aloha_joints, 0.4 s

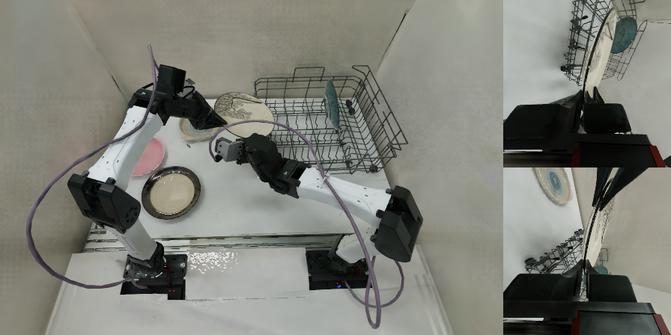R joints 53 85 64 -2 29 -60, 346 -26 263, 87 35 -33, 41 -19 89, 5. L joints -18 100 105 -52 27 -56, 385 74 294, 44 -61 -66, 27 -60 75, 5. Camera -116 0 857, 51 -3 -86, -3 -100 1
[-0.313, 1.748, 1.837, -0.910, 0.469, -0.985, 0.06, 0.928, 1.481, 1.120, -0.030, 0.512, -1.041, 0.06]

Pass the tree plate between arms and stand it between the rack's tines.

[-0.290, 1.741, 1.836, -1.051, 0.457, -0.962, 0.36, 0.929, 1.459, 1.141, 0.060, 0.534, -1.047, 0.00]
